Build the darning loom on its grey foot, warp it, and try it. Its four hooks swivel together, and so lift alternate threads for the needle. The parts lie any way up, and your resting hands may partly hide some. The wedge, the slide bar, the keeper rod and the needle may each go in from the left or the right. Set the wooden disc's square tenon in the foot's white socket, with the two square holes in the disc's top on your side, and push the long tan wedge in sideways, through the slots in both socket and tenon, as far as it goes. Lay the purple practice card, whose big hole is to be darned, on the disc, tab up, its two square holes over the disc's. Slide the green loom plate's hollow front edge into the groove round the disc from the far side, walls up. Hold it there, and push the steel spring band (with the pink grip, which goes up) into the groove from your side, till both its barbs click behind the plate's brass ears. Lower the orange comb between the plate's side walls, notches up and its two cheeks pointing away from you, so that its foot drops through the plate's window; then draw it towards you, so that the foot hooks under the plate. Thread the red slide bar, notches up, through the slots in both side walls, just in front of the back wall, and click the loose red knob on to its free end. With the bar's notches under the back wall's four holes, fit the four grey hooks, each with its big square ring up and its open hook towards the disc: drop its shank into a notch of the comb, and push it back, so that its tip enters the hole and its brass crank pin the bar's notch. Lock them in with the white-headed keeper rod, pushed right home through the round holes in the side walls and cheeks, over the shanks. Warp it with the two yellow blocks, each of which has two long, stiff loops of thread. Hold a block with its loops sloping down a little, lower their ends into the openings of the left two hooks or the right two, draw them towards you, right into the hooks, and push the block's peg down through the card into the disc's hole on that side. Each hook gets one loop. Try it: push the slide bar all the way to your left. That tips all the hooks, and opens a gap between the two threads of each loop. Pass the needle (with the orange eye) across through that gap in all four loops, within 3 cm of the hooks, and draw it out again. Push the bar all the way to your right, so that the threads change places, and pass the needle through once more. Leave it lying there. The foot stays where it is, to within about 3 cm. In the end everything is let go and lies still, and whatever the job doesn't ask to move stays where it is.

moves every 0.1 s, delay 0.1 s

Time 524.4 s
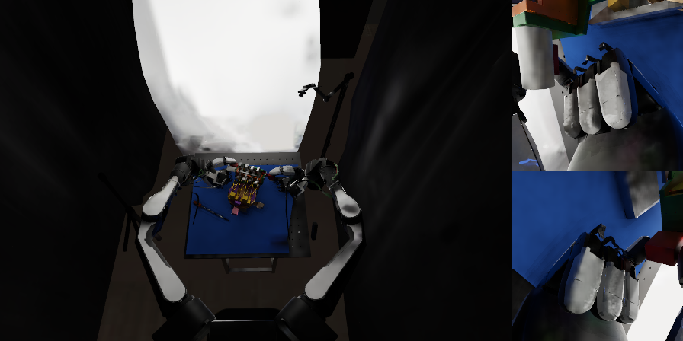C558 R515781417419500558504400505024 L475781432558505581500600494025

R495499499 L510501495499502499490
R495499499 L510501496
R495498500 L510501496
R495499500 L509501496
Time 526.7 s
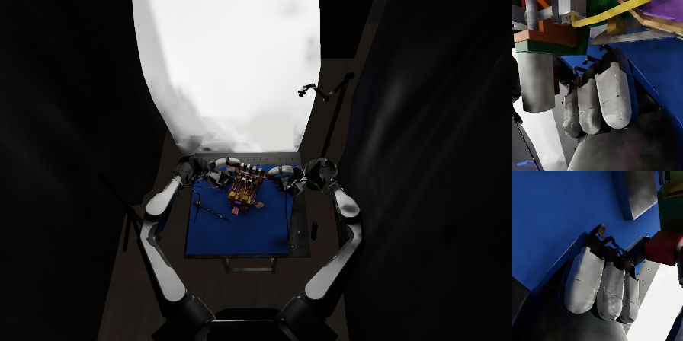C558 R514781418419499559504400505024 L479782430561505579501600492033

R505500500 L485499506501497501506
R505501500 L488499503501498501505
R504501500 L492499502500498501505
R504501500 L496499501500499500505
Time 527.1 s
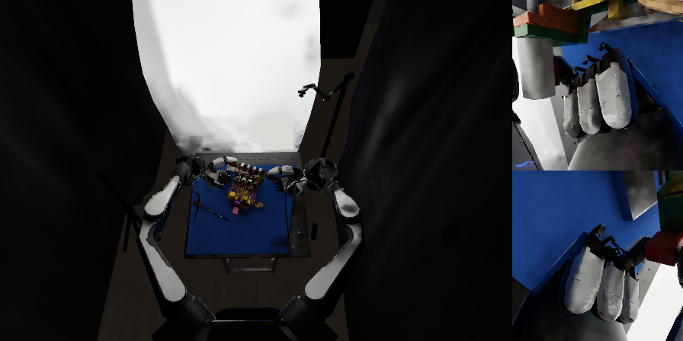C558 R514781418419500559504400505024 L475781432559505581500600493035

R504501500
R504501500
R504501500
R503501500
R503501500
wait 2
L496500501
L493500503
L487501505
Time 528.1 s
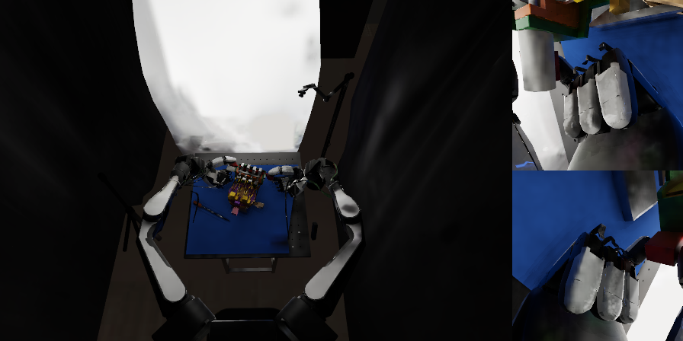C558 R514781417419500558504400505024 L474781432559504581501600494035

L483502506
R499500501 L479502507
R497500501 L477502508
R496500502 L473503512505498506496
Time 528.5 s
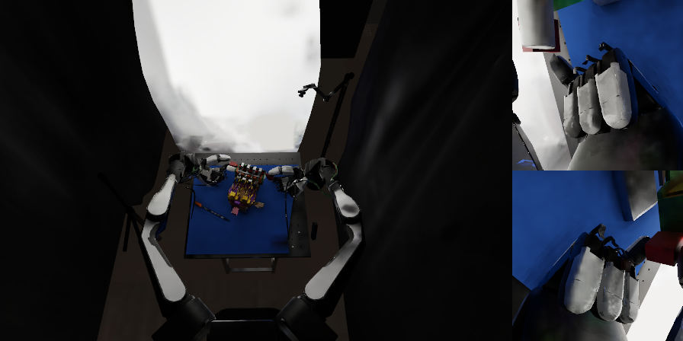C558 R514781417419500558504400505024 L466781435559504581501600494035

R495500502 L471504516511497511500
R494500502 L472502515515499513500
R494500503 L471500512516500513500
R494500503 L472499509515501513500
